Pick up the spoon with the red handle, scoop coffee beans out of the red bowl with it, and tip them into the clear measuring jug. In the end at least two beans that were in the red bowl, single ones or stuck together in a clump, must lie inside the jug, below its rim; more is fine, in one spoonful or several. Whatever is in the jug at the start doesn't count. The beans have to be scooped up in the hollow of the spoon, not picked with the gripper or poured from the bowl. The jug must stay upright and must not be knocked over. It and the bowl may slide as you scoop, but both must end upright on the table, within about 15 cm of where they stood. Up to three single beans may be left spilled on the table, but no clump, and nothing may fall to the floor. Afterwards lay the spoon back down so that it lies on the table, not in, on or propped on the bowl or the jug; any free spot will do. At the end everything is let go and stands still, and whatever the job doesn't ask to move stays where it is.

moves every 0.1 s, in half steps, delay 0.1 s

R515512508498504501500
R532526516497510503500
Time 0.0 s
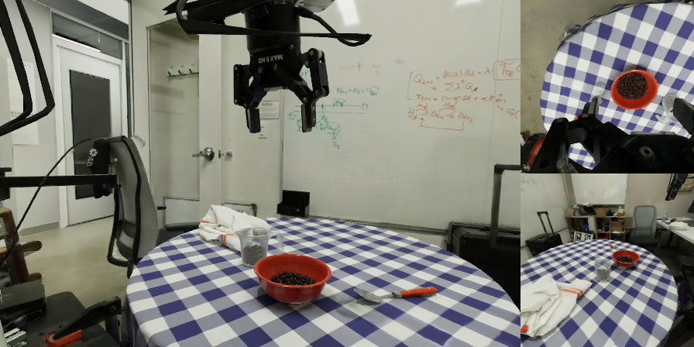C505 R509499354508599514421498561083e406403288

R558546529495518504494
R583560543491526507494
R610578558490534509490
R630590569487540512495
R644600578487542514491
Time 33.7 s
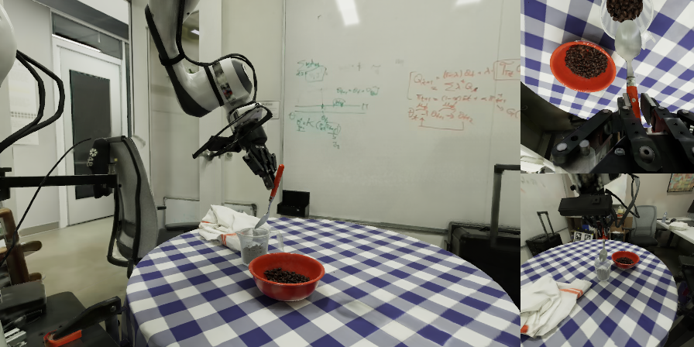C505 R513525426531592476554504584015e444412349

R571514509542506559490
R572534526543506558490
R573552540543508558490
R573572552545510556490
R575584558545510556490
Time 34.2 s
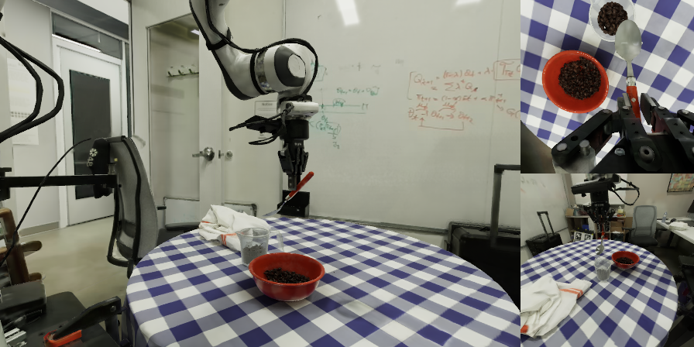C505 R526529426495600499556503583015e457417346

R571596561545512558490
R568602564545512558490
R563614569547512557490
R560624572549514557490
R551638569546514553490
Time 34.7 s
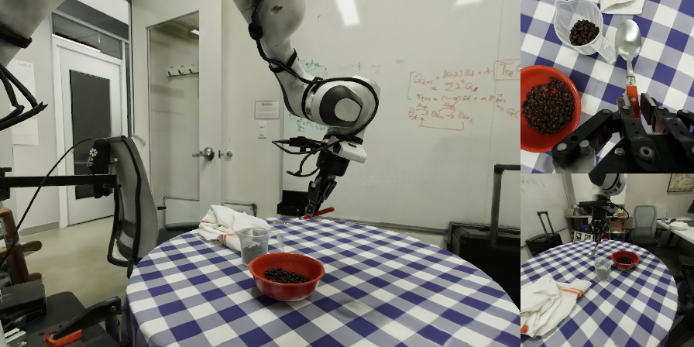C505 R538551434460588527560502580015e479440348

R543648563545512550490
R533628551533510534490
R526602540523510523490
R518562534514508513490
R513528532510508507490
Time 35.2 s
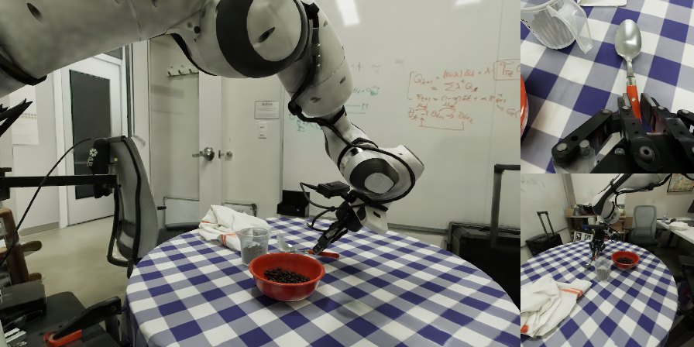C505 R541575438448575540561501579015e492464349

R511502524508506506490
R509496516505506505490
R505496511504506505490
R503496510504506505490
R503496510504506505490
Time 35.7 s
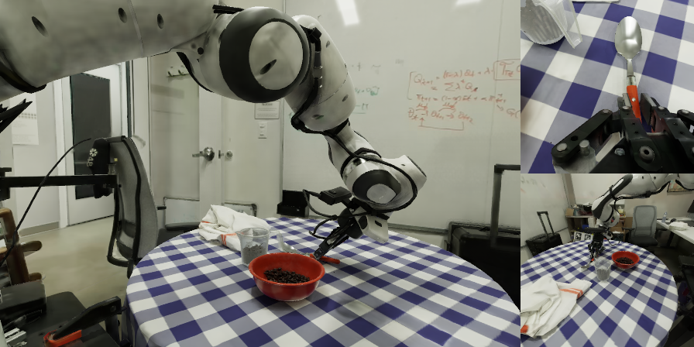C505 R542575440447574541561500579015e493470349

R500496508504506505490
R500496506502506506490e497502505
R501496504501506504490
hold
hold
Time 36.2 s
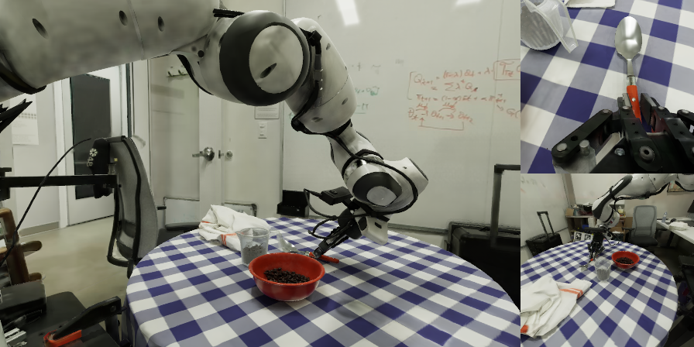C505 R542575441447572545564500577015e493470349

hold
hold
hold
R498494499498498499529
R497492497500498500529
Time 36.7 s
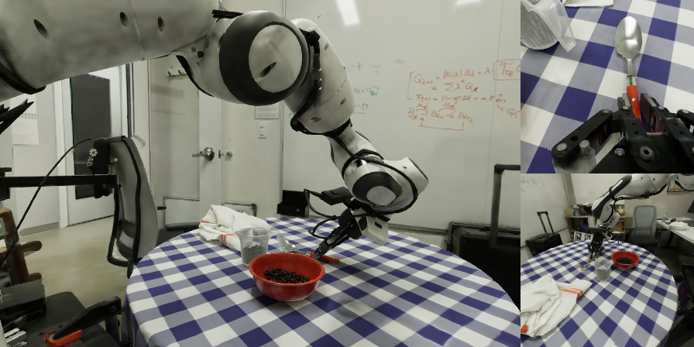C505 R542575441447573544564500577019e492470350

R499488496500500500529
R499484496500500500521
R506466490500500500523
R508446485500500500514
R515410479498500501527
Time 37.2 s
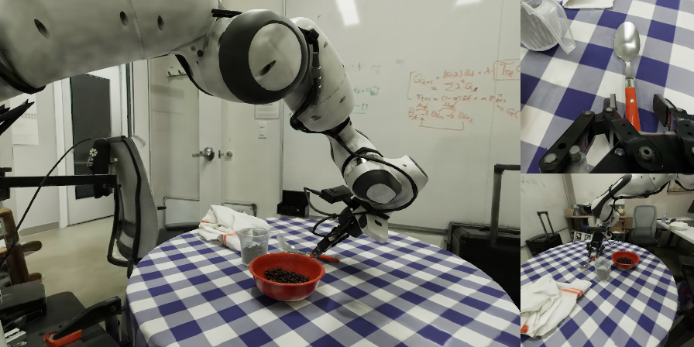C505 R543573442447573544563499577049e492468350

R520382474498500501522
R520370469499502502527
R517368466499502502519
R508410469497502503511
R497452474
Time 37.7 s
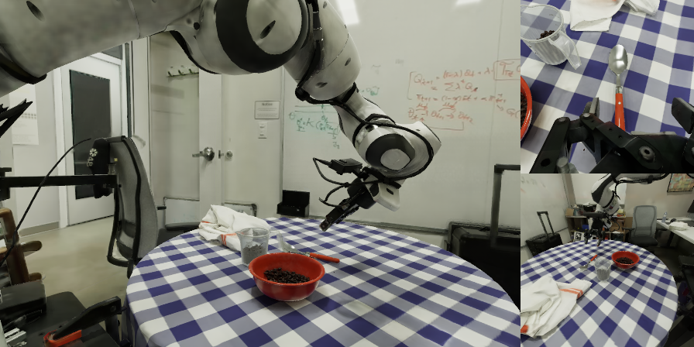C505 R549550439447573544563498578083e491460347

R488488480
R485506483
R485508485
R490502486
R495498491
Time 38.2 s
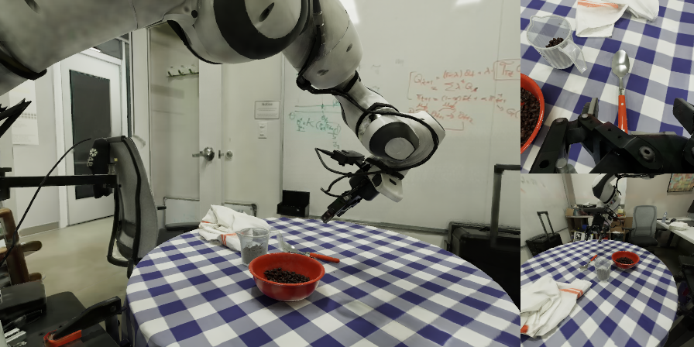C505 R547550437446572543563501578083e491457346

R500494494
R502496499
hold
R501502504
R501506502
